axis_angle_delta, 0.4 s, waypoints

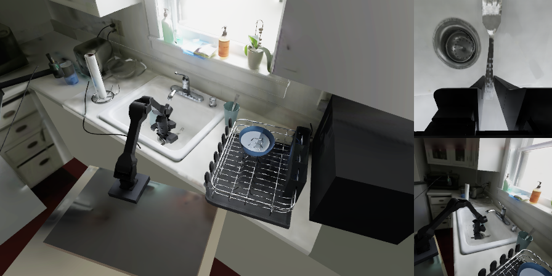R 417 12 -130, 0 0 -100, -43 -90 0, 13. Camera -546 -543 1000, 67 20 -71, 29 -96 0

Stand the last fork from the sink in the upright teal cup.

position: 7.0 6.5 10.5; rotation: 0.38 -0.78 -0.50 22.9; gripper: 0.0
